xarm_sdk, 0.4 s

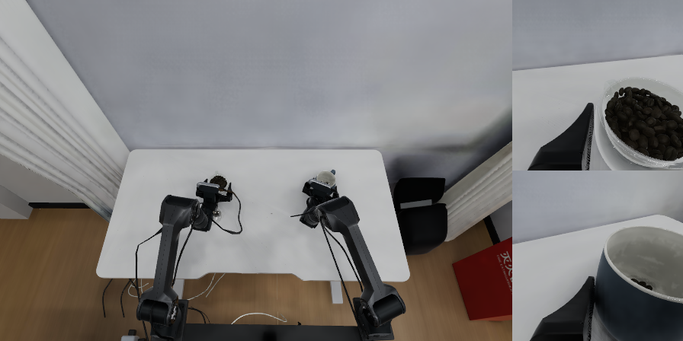R 510 -251 46, 85 -41 -34, -42 -91 2, 93. L 513 199 65, 93 -19 -30, -20 -98 0, 97. Camera -90 18 1178, 51 2 -86, -1 -100 -2
right.set_servo_cartesian([509.9, -250.7, 46.0, 175.9, -69.8, -21.2])
right.set_gripper_position(800)
left.set_servo_cartesian([513.2, 199.2, 65.2, 179.4, -72.4, -11.0])
left.set_gripper_position(835)

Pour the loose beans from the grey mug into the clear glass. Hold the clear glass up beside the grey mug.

right.set_servo_cartesian([510.2, -237.4, 121.7, 170.6, -69.5, -8.1])
right.set_gripper_position(443)
left.set_servo_cartesian([508.7, 184.4, 104.6, 179.7, -72.3, -15.1])
left.set_gripper_position(488)
